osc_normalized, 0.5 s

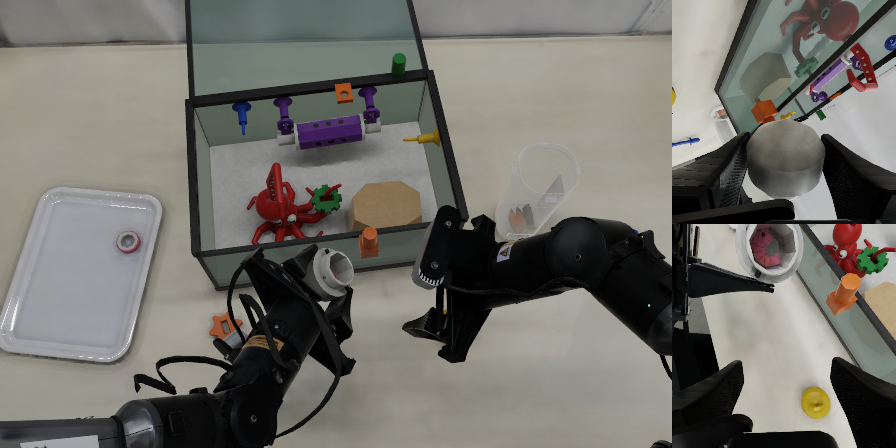R 205 -90 185, 8 55 -83, 93 -34 -13, 73. L 230 23 188, 77 -37 -51, 62 59 52, 58. Camera 3 4 852, 40 1 -92, -2 -100 -1

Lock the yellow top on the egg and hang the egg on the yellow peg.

[0.009, -0.138, -0.277, -0.326, 0.021, 0.090, -0.48, 0.003, 0.002, -0.011, 0.029, -0.011, -0.004, 0.66]
